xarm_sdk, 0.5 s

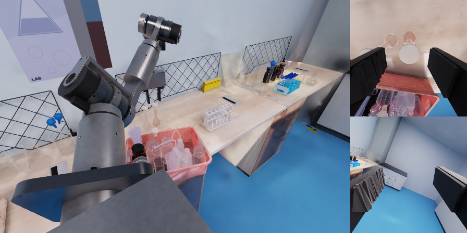R 219 -512 741, 99 6 12, 0 -89 46, 72. L 437 814 189, -2 -7 -100, 99 -14 -1, 57. Base. Head 55 35. Camera 56 46 665, 47 67 -57, 82 -57 0
right.set_servo_cartesian([219.5, -511.9, 740.6, 75.1, -61.4, 106.7])
right.set_gripper_position(848)
left.set_servo_cartesian([436.7, 814.3, 188.5, -179.3, 4.0, 82.2])
left.set_gripper_position(669)
base.move(0.0, 0.0, 0.0)
head.move(55.0, 34.9)

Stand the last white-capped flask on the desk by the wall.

right.set_servo_cartesian([219.3, -511.9, 740.6, 75.3, -61.4, 106.4])
left.set_servo_cartesian([438.4, 814.3, 203.5, -179.4, 3.9, 82.1])
left.set_gripper_position(660)
base.move(-0.2, 0.0, 0.0)
head.move(54.9, 35.0)
